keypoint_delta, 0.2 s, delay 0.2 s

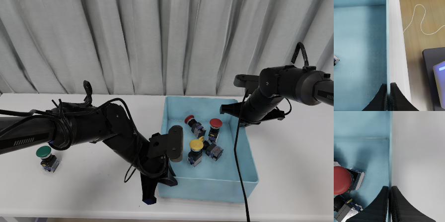R 220 453 469, -3 92 40, 99 7 -8, 3. L 14 460 285, 55 83 -1, -7 3 -100, 3. Camera 556, 0 66 75, 100 -1 0

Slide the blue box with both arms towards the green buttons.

R468488507503497507494496509 L473496500505497510504497501
